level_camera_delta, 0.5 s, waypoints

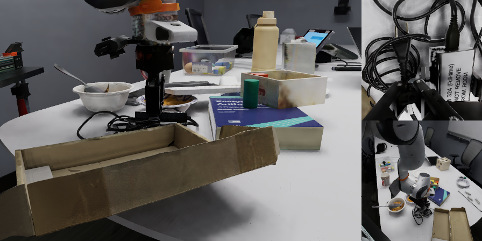R -54 199 623, -2 100 2, 2 -2 100, 57. Camera 210, 0 30 96, 100 0 0

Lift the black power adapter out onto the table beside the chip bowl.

R500422488500500497501
